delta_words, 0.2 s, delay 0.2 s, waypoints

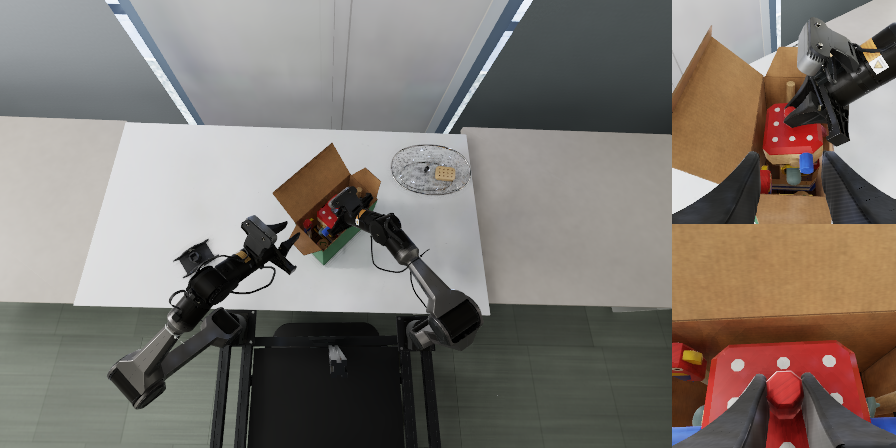R 31 872 345, -50 71 50, 71 0 71, 20. L -94 729 225, 60 47 65, 73 1 -69, 38. Camera 1108, 3 95 32, 100 -3 0

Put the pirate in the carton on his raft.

R down 9 tipaway 0 close 20 L up 1 away 1 tipaway 0 open 1
